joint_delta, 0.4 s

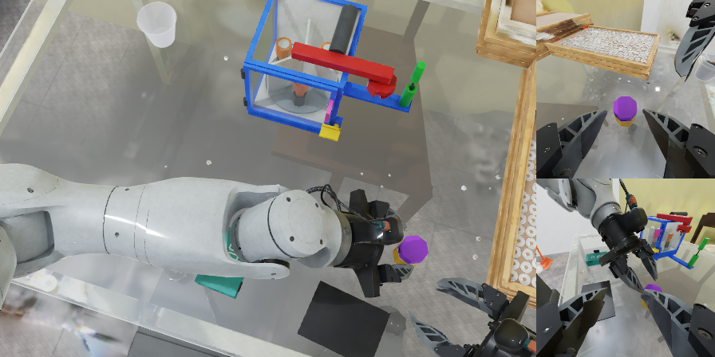R joints 54 -27 -122 -114 60 -50 13, 261 -230 119, 36 81 -45, 91 -41 0, 55. L joints 47 -67 -9 -103 -51 39 11, 340 -186 71, 28 -71 -64, -93 -37 0, 54. Camera 123 -42 834, 32 10 -94, 30 -95 0

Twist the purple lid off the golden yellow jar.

R500500500500500500500501 L503468510549511480496501
